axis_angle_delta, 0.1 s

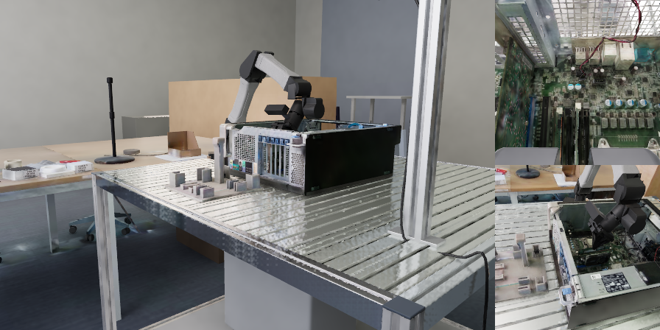R 361 158 62, 34 -51 -79, -86 -51 -4, 0. Camera 1677 -135 283, -98 12 -18, 12 99 0

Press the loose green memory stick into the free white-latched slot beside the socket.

position: 0.2 -0.2 -0.1; rotation: 0.42 0.84 -0.35 1.6; gripper: 0.0
